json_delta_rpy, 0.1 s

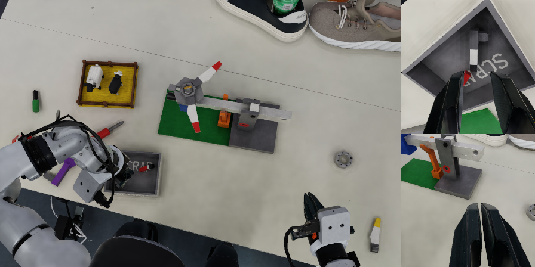R 246 -226 149, 83 43 -36, 45 -89 -1, 3. L 217 151 49, 5 -15 -99, 47 88 -11, 26. Camera 79 -60 947, 28 8 -96, 27 -96 0

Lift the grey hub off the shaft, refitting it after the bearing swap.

{"right": {"grip": 0.03}, "left": {"position": {"x": 2.6, "y": 0.3, "z": 15.3}, "rotation": {"roll": 0.6, "pitch": -0.5, "yaw": 1.0}}}
